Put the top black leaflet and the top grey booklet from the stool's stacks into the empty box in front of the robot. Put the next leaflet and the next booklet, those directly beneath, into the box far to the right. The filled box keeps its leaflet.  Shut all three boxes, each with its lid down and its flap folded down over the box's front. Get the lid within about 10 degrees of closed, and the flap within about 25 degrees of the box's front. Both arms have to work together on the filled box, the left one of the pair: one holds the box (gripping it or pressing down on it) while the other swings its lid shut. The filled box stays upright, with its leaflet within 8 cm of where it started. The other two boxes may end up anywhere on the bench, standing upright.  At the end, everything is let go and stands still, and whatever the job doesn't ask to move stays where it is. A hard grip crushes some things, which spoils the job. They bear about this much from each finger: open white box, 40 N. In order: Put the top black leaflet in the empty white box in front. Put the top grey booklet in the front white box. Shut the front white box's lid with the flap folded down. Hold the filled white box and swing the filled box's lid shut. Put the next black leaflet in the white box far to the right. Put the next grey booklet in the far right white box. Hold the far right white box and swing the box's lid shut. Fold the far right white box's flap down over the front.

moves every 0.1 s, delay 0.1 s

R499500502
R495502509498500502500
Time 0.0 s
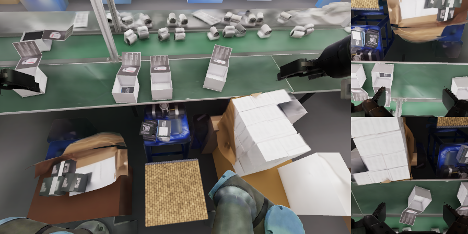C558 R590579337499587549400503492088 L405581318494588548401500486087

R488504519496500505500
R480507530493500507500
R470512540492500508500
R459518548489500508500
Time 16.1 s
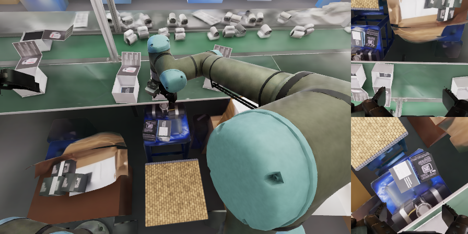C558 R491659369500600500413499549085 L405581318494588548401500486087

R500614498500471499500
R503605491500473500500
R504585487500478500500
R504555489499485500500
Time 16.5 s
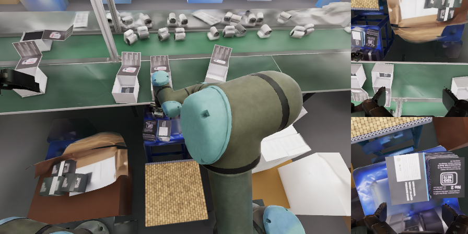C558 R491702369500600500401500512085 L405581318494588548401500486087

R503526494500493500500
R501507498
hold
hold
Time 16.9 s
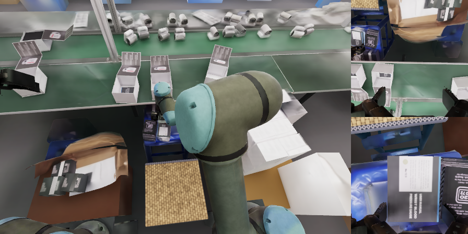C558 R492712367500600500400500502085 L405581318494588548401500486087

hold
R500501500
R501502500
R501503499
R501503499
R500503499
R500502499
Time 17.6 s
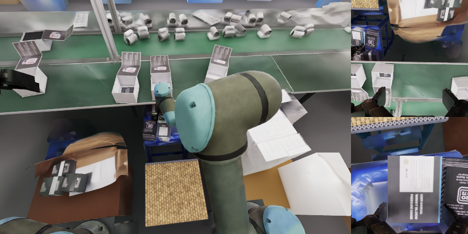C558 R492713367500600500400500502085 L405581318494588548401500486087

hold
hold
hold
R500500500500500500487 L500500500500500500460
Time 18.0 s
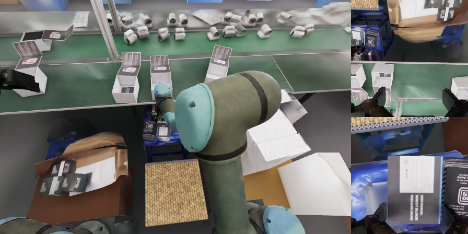C558 R492713367500600500400500502085 L405581318494588548401500486087

R500500500500500500487 L500500500500500500460
R500500500500500500488 L500500500500500500460
R500500500500500500493 L500500500500500500461
R500500500500500500493 L500500500500500500476
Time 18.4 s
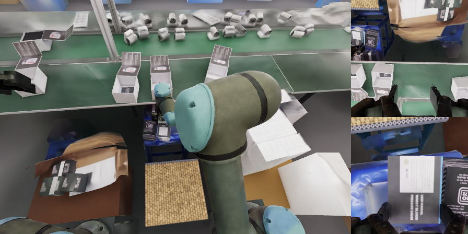C558 R492713367500600500400500502079 L405581318494588548401500486050

R500500500500500500493 L500500500500500500483
L500500500500500500495
hold
hold
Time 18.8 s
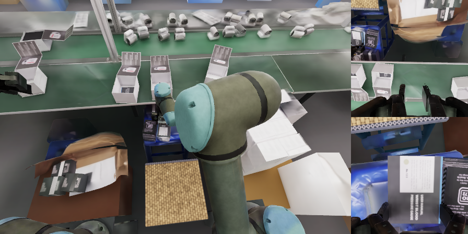C558 R492713367500600500400500502079 L405581318494588548401500486029

R499492502500503500490
R497469506500509500490
R495437512500517500490
R495407514500523500490
R496389509500527500490
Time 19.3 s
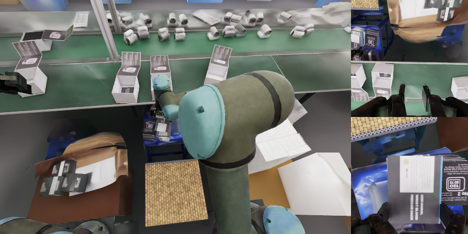C558 R491704369500600499401500512079 L405581318494588548401500486029

R500382501501529500490
R503388493501528500490
R505407488501523500490
R504438490500515500490
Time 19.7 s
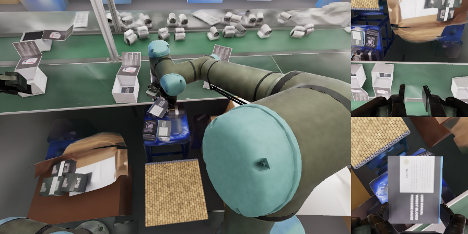C558 R491660369500600500413500549079 L405581318494588548401500486029

R502471495500506500490
R500492499
hold
hold
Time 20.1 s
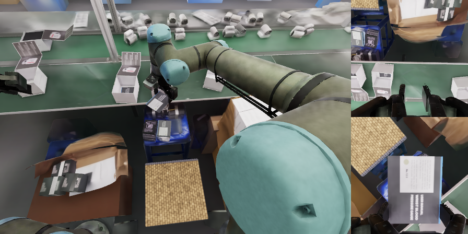C558 R492649367500600499417500556079 L405581318494588548401500486029

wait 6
R500500502500501499490
R501500508500505497490
R503501517500510493490
R504502526500515490490
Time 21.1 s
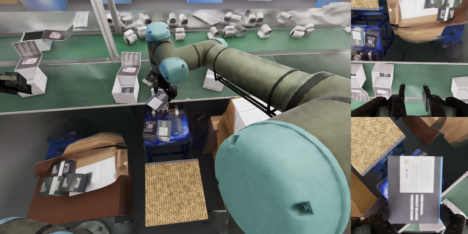C558 R492648369502600500420502559079 L405581318494588548401500486029

R505502533501518487490
R505502538502521485490
R506503541504523484490
R505502542506524483490
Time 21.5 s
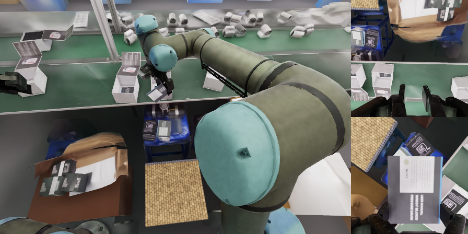C558 R493648381518598500437511577079 L405581318494588548401500486029

R505502541508524482490
R504502539509523482490
R505503537511521483490
R504503533511518485490
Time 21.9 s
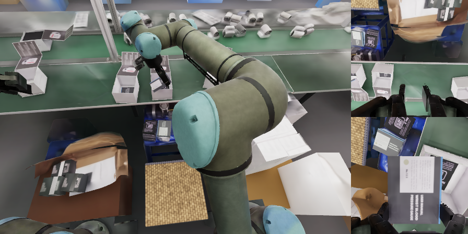C558 R495648396539592502465512593079 L405581318494588548401500486029

R503502528511516486490
R501502522509513489490
R501502517508510491490
R501503510505505495490
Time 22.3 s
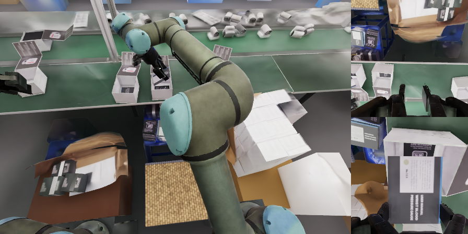C558 R495648406554584506485503599079 L405581318494588548401500486029

R501503504502502497490
R500503500
R500502500
R501502500
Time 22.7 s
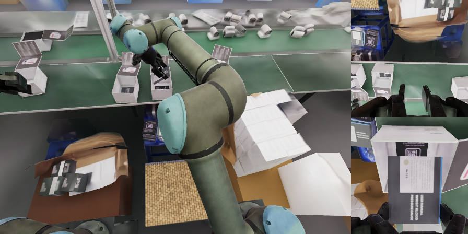C558 R495648408557582507488500599079 L405581318494588548401500486029

R501502500
R501502500
hold
hold
hold
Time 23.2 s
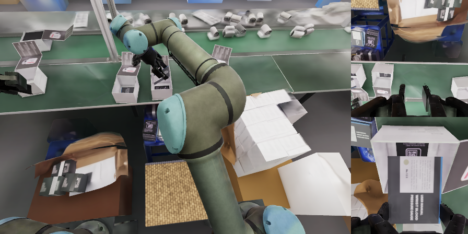C558 R495649408557582507488500599079 L405581318494588548401500486029

hold
R497521501
R491559500
R489575498
R491549497
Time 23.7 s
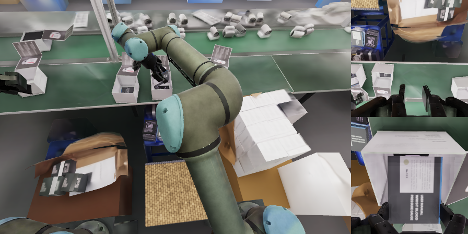C558 R494660409557582507488500599079 L405581318494588548401500486029

R496515498
R498501499
hold
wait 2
R499500499500500500514
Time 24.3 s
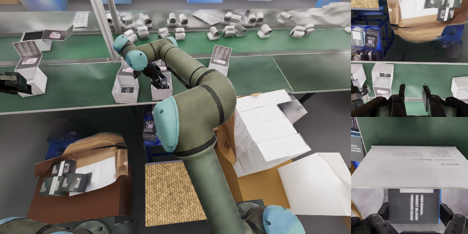C558 R492668408557582507488500599079 L405581318494588548401500486029

hold
R500495500
R501489500500500500495
R500483500500500500460
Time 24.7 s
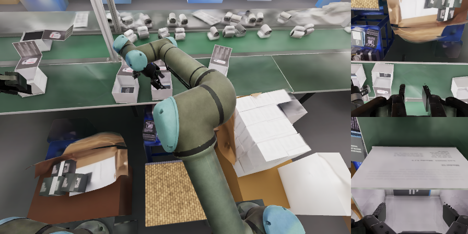C558 R492668408557582506488501599087 L405581318494588548401500486029

R500480501501500501460
R500480501501500501460
R500480501500500500466
R501481500500500500482
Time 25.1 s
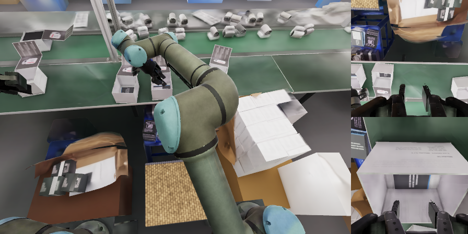C558 R492662408557582507488500599044 L405581318494588548401500486029

R500481501500500500491
R501490500
R500493501
hold
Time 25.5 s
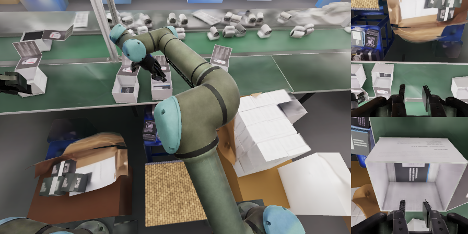C558 R492657408557582506488501599030 L405581318494588548401500486029

hold
R502499501500500501500
R504500502498501505500
R507500503495503511500
R509499505492505517500
R509496507491505521500
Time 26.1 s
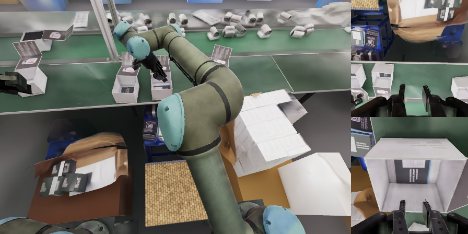C558 R493658408550587502490504599030 L405581318494588548401500486029

R508491511492504525500
R507484515493504529500
R506477519495504532500
R505470523497503533500
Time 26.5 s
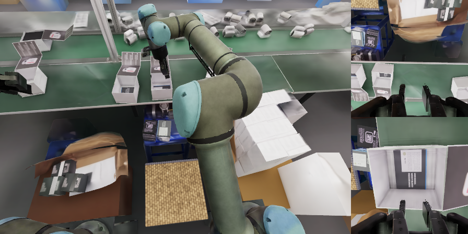C558 R496655412520597489493513599030 L405581318494588548401500486029

R505463526500502533500
R506458527502501532500
R508454528505501530500
R509454526507500526500
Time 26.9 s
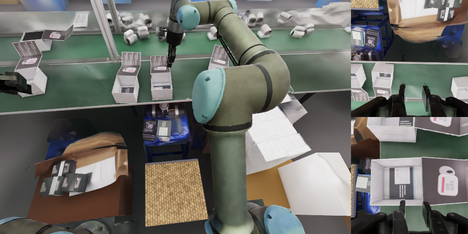C558 R497642422479597487490511599030 L405581318494588548401500486029

R509458523507500521500
R508466517505500516500
R506477511504500510500
R504489504502500504500
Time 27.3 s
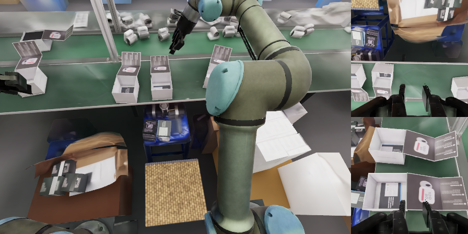C558 R500628429454589493489502599030 L405581318494588548401500486029

R501496501
hold
hold
hold
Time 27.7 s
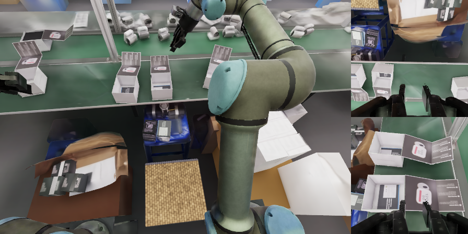C558 R500626430452588494488500599030 L405581318494588548401500486029

R500515504499500503500
R501551513498499511500
R504594521497499521500
R508618521497499527500
R510610513498501526500
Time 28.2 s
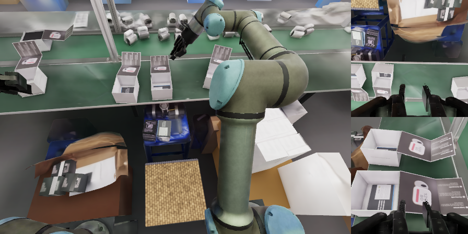C558 R501647435439579491487501599030 L405581318494588548401500486029

R509577506499501518500
R506537501500501509500
R502510501
hold
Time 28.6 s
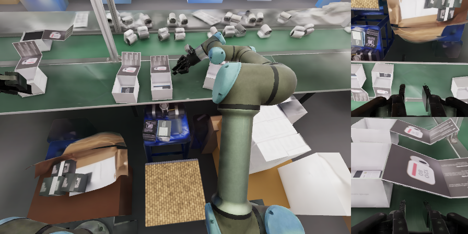C558 R503672437424564491488500599030 L405581318494588548401500486029

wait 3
L501500502
L506502507500498497500
L512505514499496494500
L520508522498493490500
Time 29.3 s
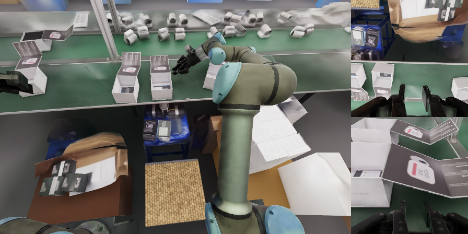C558 R503672437424564491488500599030 L405582319494588548401501486029

L525510529497491487500
L531513536496489484500
L535517541495488482500
L539522545494486480500
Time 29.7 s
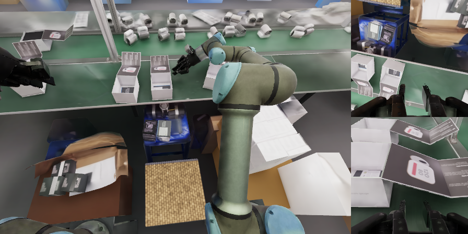C558 R503672437424564491488500599030 L415586331505590544405518473029

L542526548492484479500
L545529551490482477500
L546533552488481477500
L547537551487481476500
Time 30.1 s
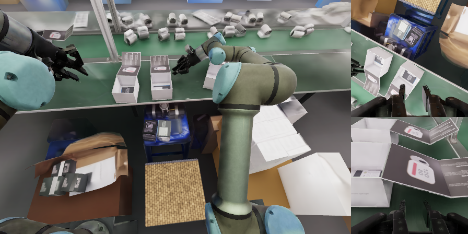C558 R503672437424564491488500599030 L428594346519590539418536455029

L548541550486481476500
L547544548484480476500
L546547545482480477500
L544549541481481478500
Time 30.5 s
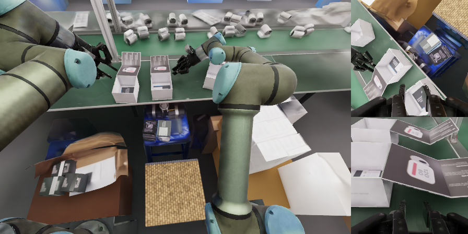C558 R503672437424564491488500599030 L447611367540587530450548428029

L542550537480482479500
L538551533480482480500
L535550529479483481500
L531549524480485483500
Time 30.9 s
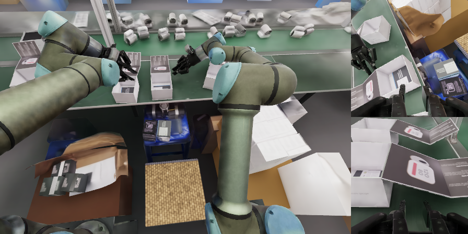C558 R503672437424564491488500599030 L462629381557579520481537409029

L528546520480487484500
L524543515481488486500
L520539512483490488500
L517533509485492490500
